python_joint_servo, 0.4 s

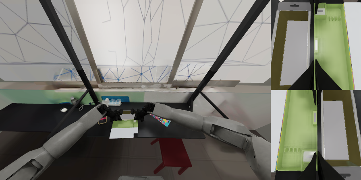R joints -56 -34 84 91 -29 -33 41, 525 67 75, -4 59 -81, 100 4 -2, 3. L joints 22 52 -39 -95 6 19 66, 520 203 74, 1 -60 -80, -100 -3 1, 3. Torso joints -310. Base. Camera 154 60 746, 77 1 -64, 1 -100 0
right.servo_j([-0.975, -0.593, 1.461, 1.586, -0.509, -0.571, 0.710])
right.gripper.move(0.003)
left.servo_j([0.384, 0.899, -0.686, -1.664, 0.098, 0.334, 1.157])
left.gripper.move(0.003)
torso.move(-0.310)
base.move(0.000, 0.000, 0.000)

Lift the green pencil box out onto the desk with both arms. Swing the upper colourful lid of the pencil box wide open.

right.servo_j([-0.957, -0.586, 1.470, 1.564, -0.501, -0.543, 0.698])
right.gripper.move(0.000)
left.servo_j([0.370, 0.890, -0.695, -1.643, 0.090, 0.306, 1.137])
left.gripper.move(0.000)
